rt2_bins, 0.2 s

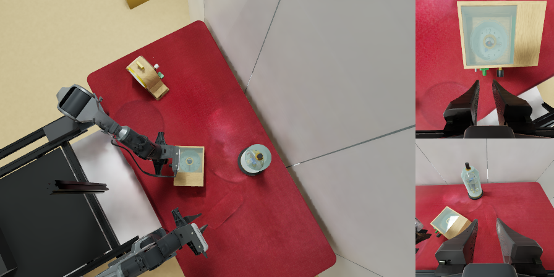R 213 -303 258, 75 4 -66, 3 -100 -3, 36. L 201 -21 99, 18 -13 -98, -50 -86 2, 26. Camera 283 -223 1397, 8 14 -99, 88 -48 0

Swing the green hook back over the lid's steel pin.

0 128 128 128 128 128 128 161 130 127 119 129 128 129 192
